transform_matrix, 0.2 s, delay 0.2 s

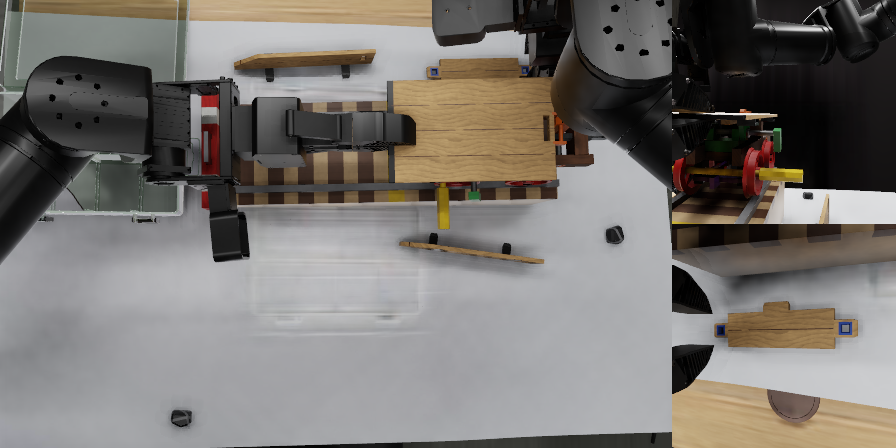R 531 -308 41, 0 -26 -97, 100 3 -1, 26. L 421 -120 143, 0 -99 12, 1 -12 -99, 4. Camera 295 -1 699, 7 -10 -99, -1 -100 9
right matrix: -0.031 1.000 0.003 0.531 0.965 0.031 -0.261 -0.308 -0.261 -0.006 -0.965 0.041; gripper: 0.026
left matrix: -1.000 0.013 0.003 0.421 -0.005 -0.124 -0.992 -0.120 -0.013 -0.992 0.124 0.143; gripper: 0.004

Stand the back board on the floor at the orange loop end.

right matrix: -0.032 0.999 -0.002 0.532 0.964 0.030 -0.263 -0.310 -0.263 -0.010 -0.965 0.026; gripper: 0.027
left matrix: -1.000 0.013 0.003 0.421 -0.004 -0.124 -0.992 -0.120 -0.012 -0.992 0.124 0.143; gripper: 0.000
